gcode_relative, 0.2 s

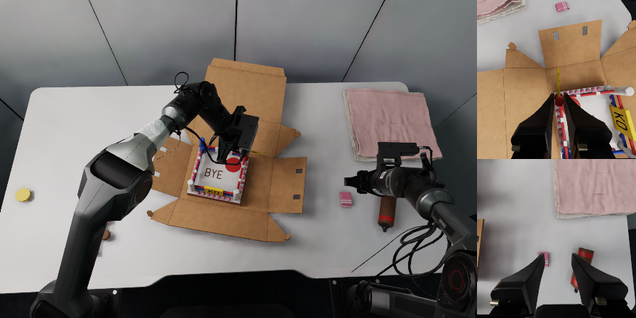R 278 -370 90, 34 -10 -94, -8 -99 7, 48. L 383 -54 84, -17 -49 -86, -94 34 -1, 17. Camera 6 3 859, 41 -5 -91, -4 -100 3

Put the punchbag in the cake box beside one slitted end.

T1 G91 G1 X-24.2 Y-35.6 Z-7.7 A2.7 B9.4 C-3.9 S64.1
T2 G91 G1 X-0.1 Y0.3 Z0.7 A0.0 B0.0 C0.0 S28.8
